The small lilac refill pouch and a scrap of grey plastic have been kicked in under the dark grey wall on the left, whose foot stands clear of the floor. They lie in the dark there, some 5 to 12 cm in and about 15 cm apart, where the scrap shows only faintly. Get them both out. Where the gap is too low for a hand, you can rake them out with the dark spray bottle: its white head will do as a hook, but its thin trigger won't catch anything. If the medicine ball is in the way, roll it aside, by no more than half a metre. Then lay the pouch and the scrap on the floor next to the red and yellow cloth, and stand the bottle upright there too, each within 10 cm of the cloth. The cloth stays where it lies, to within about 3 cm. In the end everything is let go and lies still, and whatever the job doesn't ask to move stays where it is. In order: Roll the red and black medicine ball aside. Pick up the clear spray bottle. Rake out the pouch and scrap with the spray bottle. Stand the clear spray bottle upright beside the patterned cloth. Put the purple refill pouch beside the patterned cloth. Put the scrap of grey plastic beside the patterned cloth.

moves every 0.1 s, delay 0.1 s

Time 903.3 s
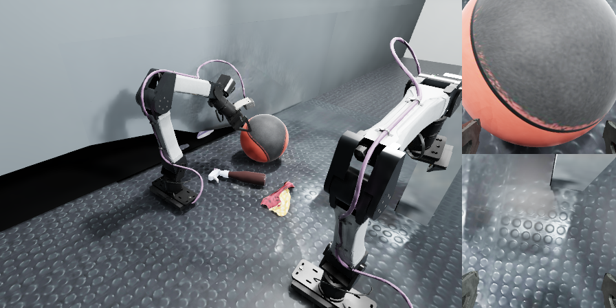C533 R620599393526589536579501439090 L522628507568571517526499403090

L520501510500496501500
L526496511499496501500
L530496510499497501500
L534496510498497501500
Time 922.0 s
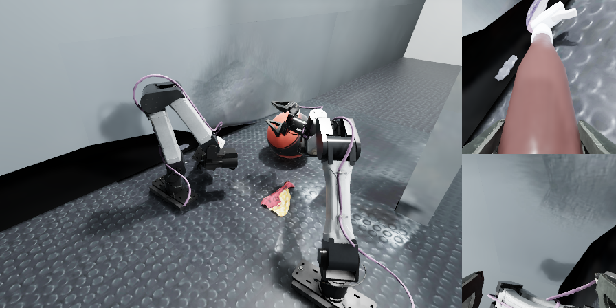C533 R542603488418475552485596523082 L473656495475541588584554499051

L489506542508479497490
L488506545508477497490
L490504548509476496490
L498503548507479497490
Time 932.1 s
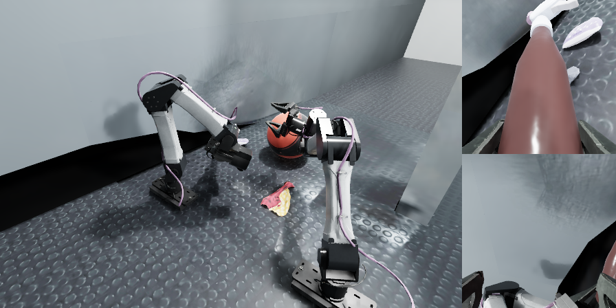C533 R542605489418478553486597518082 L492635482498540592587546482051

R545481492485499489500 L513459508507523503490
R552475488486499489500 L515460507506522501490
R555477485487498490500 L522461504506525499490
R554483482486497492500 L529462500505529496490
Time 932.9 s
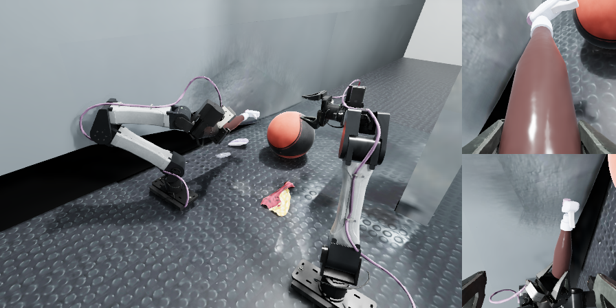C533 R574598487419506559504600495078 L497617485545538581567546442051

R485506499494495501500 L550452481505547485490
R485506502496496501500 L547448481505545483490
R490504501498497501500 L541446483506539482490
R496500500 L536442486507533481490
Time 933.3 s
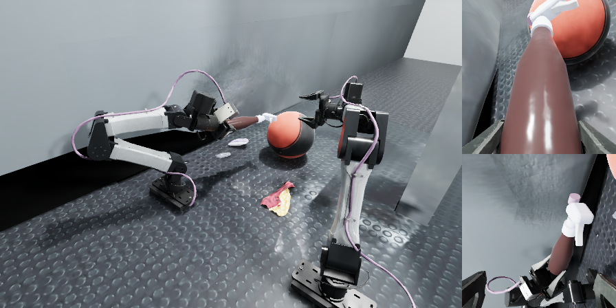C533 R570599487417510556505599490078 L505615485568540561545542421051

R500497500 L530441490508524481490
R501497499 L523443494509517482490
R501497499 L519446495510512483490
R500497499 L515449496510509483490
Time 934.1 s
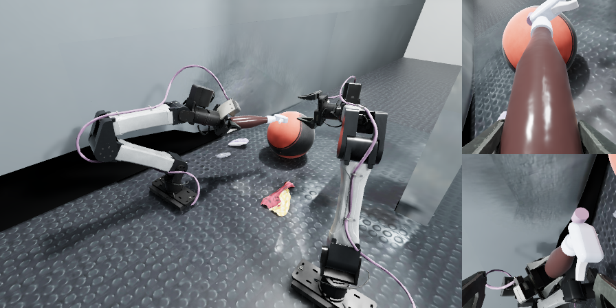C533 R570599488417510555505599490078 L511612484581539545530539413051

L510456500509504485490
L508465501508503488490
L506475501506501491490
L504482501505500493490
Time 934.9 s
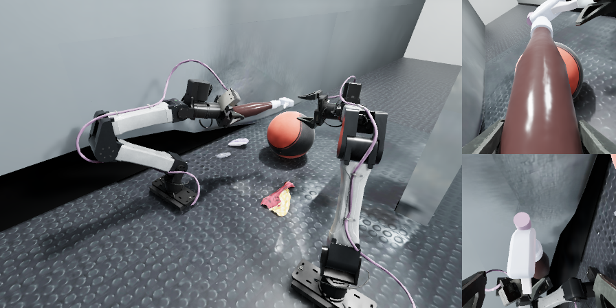C533 R569599487417509554504599490078 L514601484586524544532541415051

L499502501
L499503501
L500503501
L500503500
L500503500
L500502499
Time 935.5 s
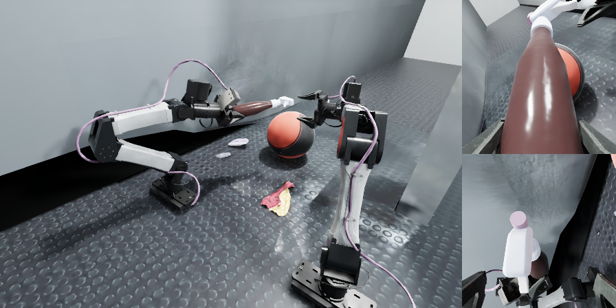C533 R569599487417509554504599490078 L514600484586524545533542415051

L500503500
L500503499
R497500503499501499500 L500502499
R494499506499501497500 L500502500
R486494512501502494500 L500503500
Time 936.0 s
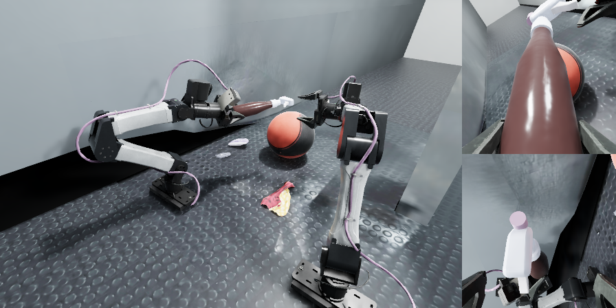C533 R569598487417509554505599490078 L514600484586524545533542415051

R476490517502502492500 L500502500
R471491519502502493500
R471495520501502495500 L499502500
R478503517500503497500 L499502500
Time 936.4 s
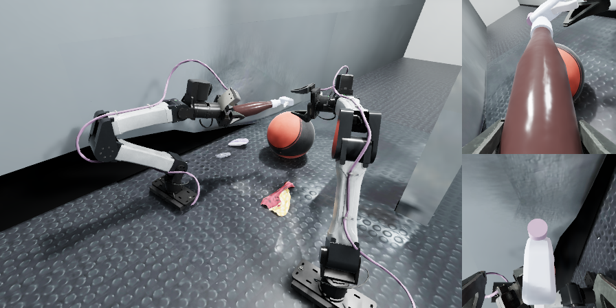C533 R562594492416512554511599494078 L514600484586524545533542415051

R484507515499503498500 L500502500
R490507512498503499460 L500503500
R494502510499503499460 L500503500
R497499506499503500460 L499502500
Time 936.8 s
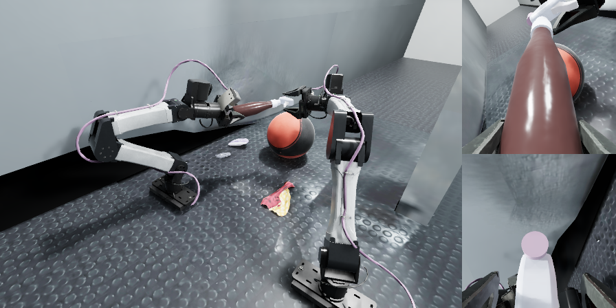C533 R556596496417514553513599494039 L514600484586524545533541415051

R498498504499503500461 L500502500
R498499503499502500471 L500502500
R499499503499502500477
R498499503499502500477
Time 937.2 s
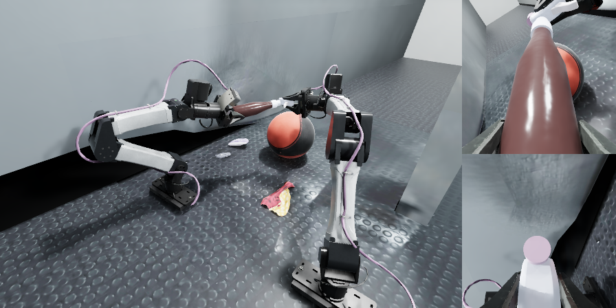C533 R556596496417514553513599494024 L514600484586524545533541415051

R499499503499502500477
R498498502 L500501500500500501532
R498498502 L500500500500500500532
R502496503 L496496498500501500527
R508492502 L492493496
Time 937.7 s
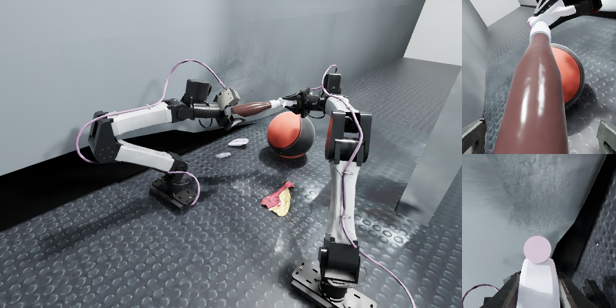C533 R556596497418515555513599492024 L513600484586523545533541415081

R515490495503499496490 L485491496498501504500
R519490486505499491490 L480489497497502508500
R520496470508498482490 L486505512493504517500
R520500458510498475490 L495525523489507525500
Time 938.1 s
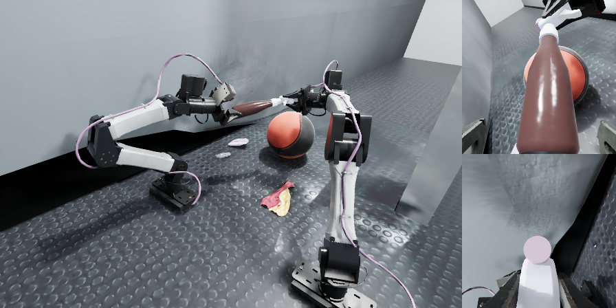C533 R558595497419518556518598493024 L509594485585523547535542416082

R517498445513498469490 L506549535484510533500
R513490435517496465490 L512562538481513537500
R511486432520495462490 L511560538482514536500
R512488434521495461490 L509552538483514535500
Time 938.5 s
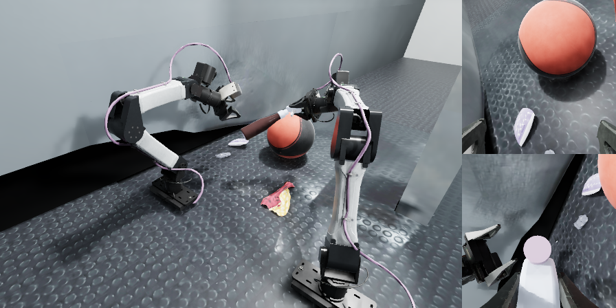C533 R562599484427537557545589499024 L511606501574555539520537409082

R514497436519496461490 L506548539484513534500
R516503437518496461490 L504547540484512535500
R518506436518496461490 L499551540483510536500
R518506435518496460490 L495553537482509538500
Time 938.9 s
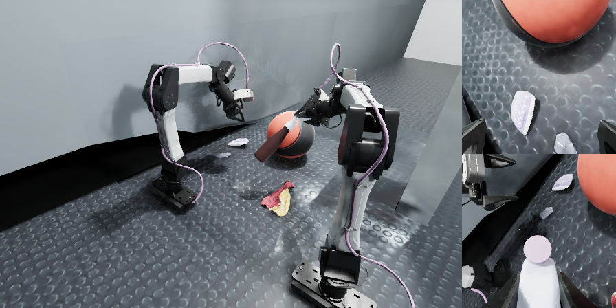C533 R565600464442553562574566512024 L518620519554581522500526404082

R518505434519496460490 L491551532482508536500
R519503436520496460490 L487547526482507535500
R518506444520496462490 L482546514484506529500
R518509451518496465490 L479545505485505524500
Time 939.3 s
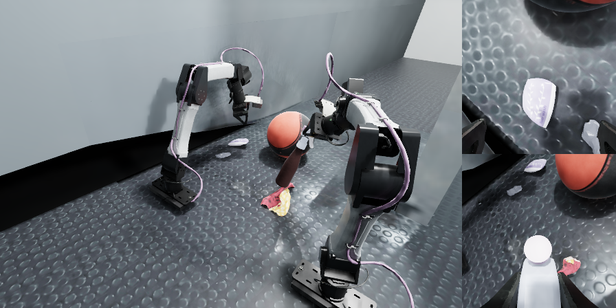C533 R569605439465564568593528522024 L523636539526596510488514402082

R515514468515497473490 L476543494487504518500
R512517482512497480490 L477539494489503512500
R509513495509498487490 L480531494491502508500
R507507501508498492490 L483527493492502506500
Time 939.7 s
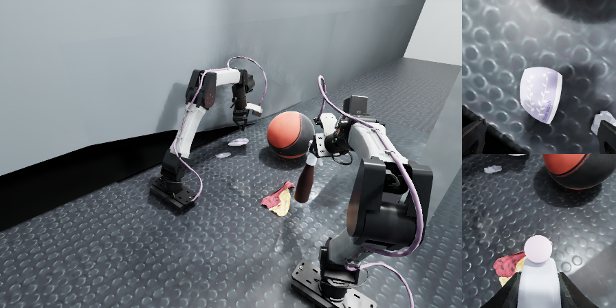C533 R571612429476565572597508525024 L520644541516599505485508402082

R505497504508498495490 L488523492492502505500
R503493503508498496490 L490519490492502505500
R502492502507498497490 L490517489492501505500
R502493500506498498490 L490515488492501505500
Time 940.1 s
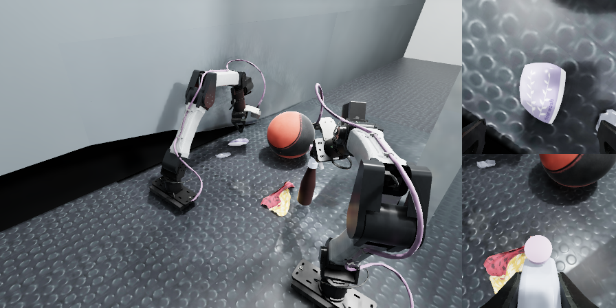C533 R572614430479565573597504525024 L519647542515599505484507402082

R501494500506498498490 L490515488492501505500
R501494499506498498490 L490515488492501505500
R500494499505498498490 L490513489493501504500
R499494500504498499490 L492509490494500504500
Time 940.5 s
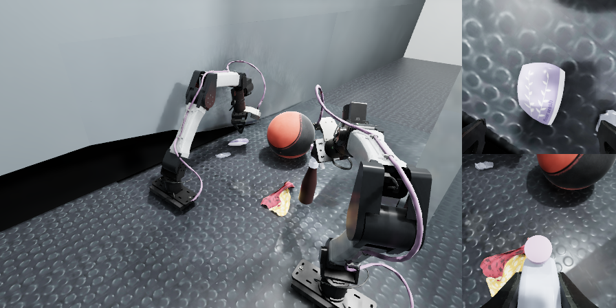C533 R573614429480563575597501525024 L518649541513599502483504402082

R498496501502498500490 L494504493496500502500
R498499500 L498500497
hold
hold
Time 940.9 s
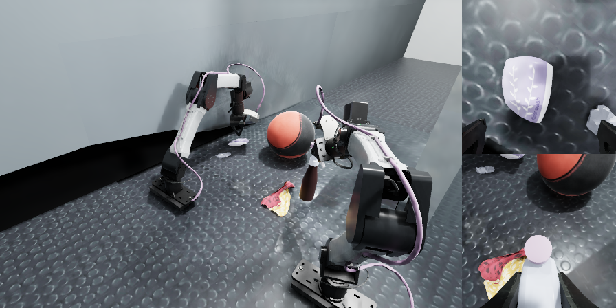C533 R573613430479561576596500527024 L516651539510599498483500401082

L502498501
L502498501
L502498501
L502498501
L502498501
L502499501
L502499501
L502499501
R500504501501500500490 L501505506502503500500
R501506503 L501511510503505501500
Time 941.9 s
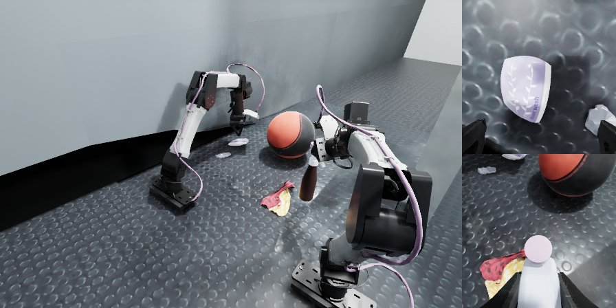C533 R573613430478561576596500527024 L516651539511599498483500401082

R501516503 L500526516504508502500
R501521504 L497538521504510504500
R500523503 L496542520503508504500
R500518502502500500490 L496540516503506504500
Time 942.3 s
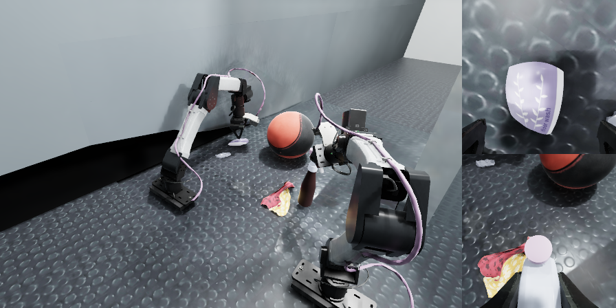C533 R573621429478564574596502527024 L517660543509600498475500403082

R501510504503500499490 L498533510503504502500
R501509504 L499528505503502501500
R502511504 L497524501501501502500
R502514503 L496522499
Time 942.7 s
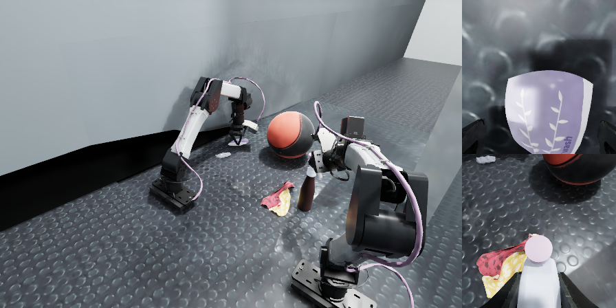C533 R572622429477561575596502528024 L517668545509600499473501404082

R503514503 L497519499
R503514502 L496518498
R504514501498502499540 L496517499
R504514500497502498540 L496517498500501503500
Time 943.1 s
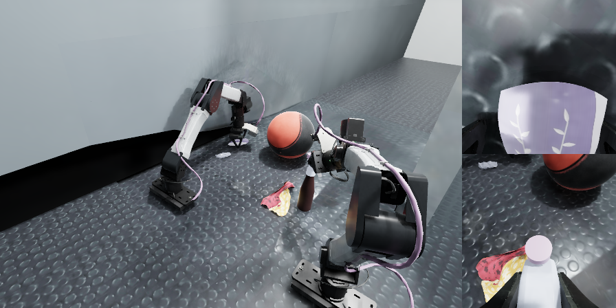C533 R572622430476559577596501528028 L517672545509600499473502404082

R504514500497502499531 L496517498499501503492
R504508500498501499500 L496517498500501503492
R503499497 L496514497500501503484
R503494494 L496514498500500503484
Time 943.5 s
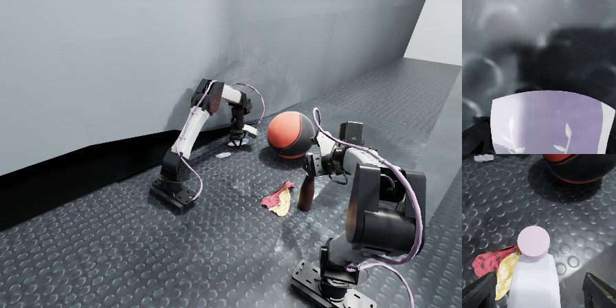C533 R573626430477561576596502527063 L517674544509600498473501404072

R504485484 L496514499501500503484
R505476475 L497513500501500503484
R505464465 L497513500501500503484
R503456461 L497513500501500503484
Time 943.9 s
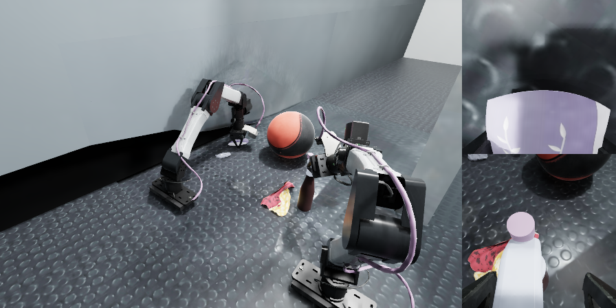C533 R576623426481561577597499524063 L517674544508600498473500404047

R499460459498496502500 L497507500501500502484
R495467459496495503500 L497500500501500502484
R491480466495494504500 L497482497501500502484
R489488472495494505500 L496464495501499502492
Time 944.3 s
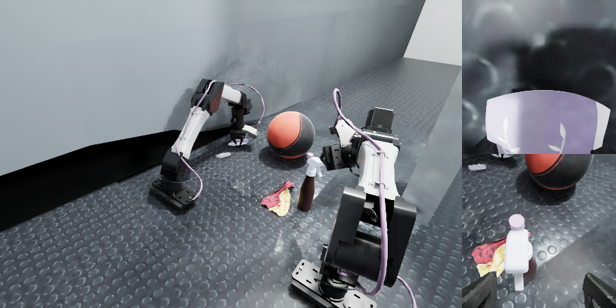C533 R581608415485559579597496522063 L516674544508600498473500404042

R487495481496494505500 L497451492501499502492
R487496487497495504500 L499439490502498501492
R487495492499496503500 L500440491503497500490
R489493494500496503500 L500446491503497500490
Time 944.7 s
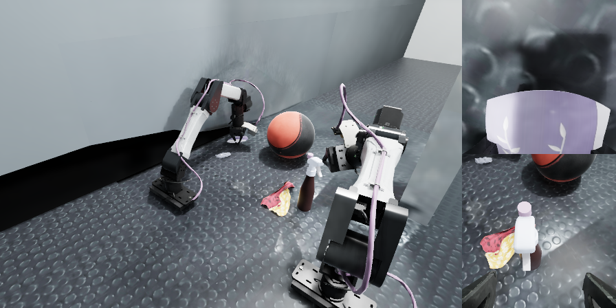C533 R580608412482562576597499524063 L515667543506600496474498403042

R491492495500497503500 L501461492
R491492495500497503500 L500473493
R492493496501498502500 L499478494
R495497497 L500478496
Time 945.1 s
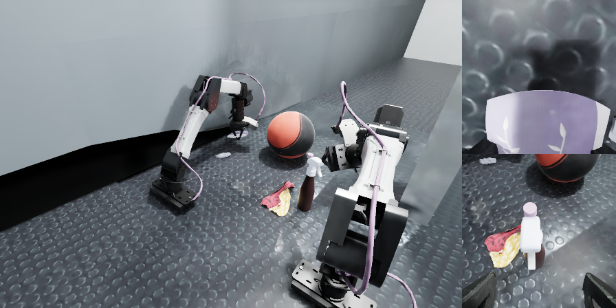C533 R579607411480562576597500526063 L515661542506600497475498403042

R497500498 L501478497503500499490
L501478498503500499490
L501480498503500499490
L501485499
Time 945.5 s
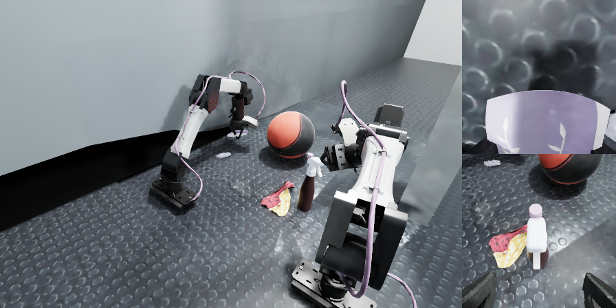C533 R578606410479561576596500527063 L515659541506600497475499403042

L501492500
hold
L500502501
L500503501
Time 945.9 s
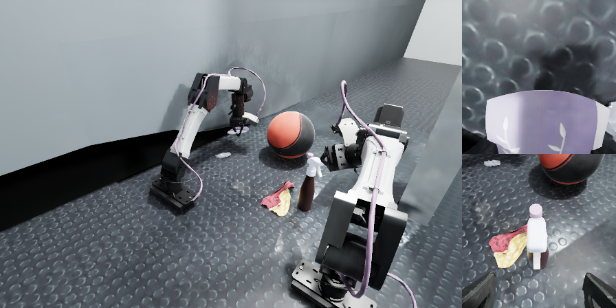C533 R578606410479561576596501526063 L515655541506600499476501403042

L500502501
L501502501
L500502501
L500502501
L500503501
L500503501
L500503501
L500503501
L500502501
L502502495501497499505
L504502489502494498500
L504501465501491498500
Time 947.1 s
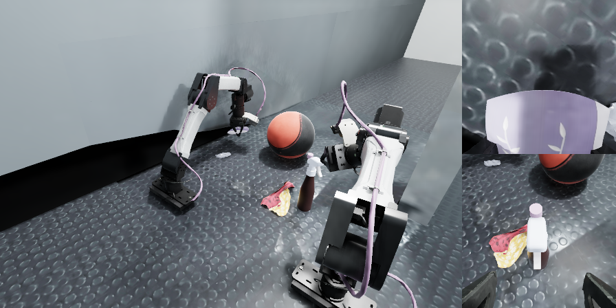C533 R578606410479561576596501526063 L515657540506600499478501403042

L505493445502488498500
L505486430503487497500
L506484426503485496500
L507490426503483497500
